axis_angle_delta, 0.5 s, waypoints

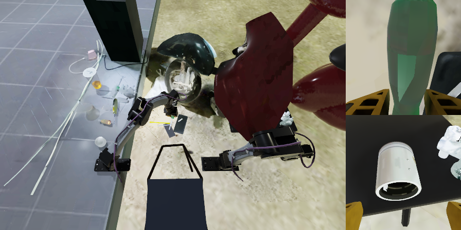R 165 -626 90, 88 -17 -44, -18 -98 3, 78. L 388 -42 -119, -9 -24 -97, -21 -94 26, 30. Camera -136 -27 896, 46 -1 -89, -2 -100 1

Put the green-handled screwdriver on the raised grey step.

right position: 0.0 0.0 0.0; rotation: 0.63 -0.27 0.73 0.3; gripper: 7.8
left position: 0.3 0.1 2.9; rotation: -0.32 -0.91 0.25 1.3; gripper: 0.0
